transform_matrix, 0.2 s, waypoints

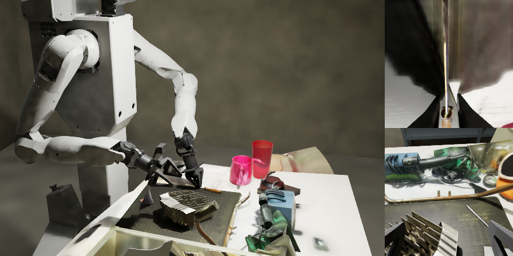R 447 -247 199, 93 0 -36, 0 -100 1, 89. L 433 69 17, 35 -5 -93, 14 99 0, 18. Camera 997 -1600 931, -31 88 -34, 94 34 0
right matrix: 0.363 -0.001 0.932 0.447 0.008 -1.000 -0.005 -0.247 0.932 0.009 -0.363 0.199; gripper: 0.089
left matrix: -0.926 0.136 0.352 0.433 0.128 0.991 -0.048 0.069 -0.355 0.001 -0.935 0.017; gripper: 0.018

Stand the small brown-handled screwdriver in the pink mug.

right matrix: 0.363 -0.001 0.932 0.449 0.008 -1.000 -0.005 -0.246 0.932 0.009 -0.363 0.200
left matrix: -0.926 0.145 0.349 0.435 0.136 0.989 -0.050 0.068 -0.353 0.001 -0.936 0.016; gripper: 0.000
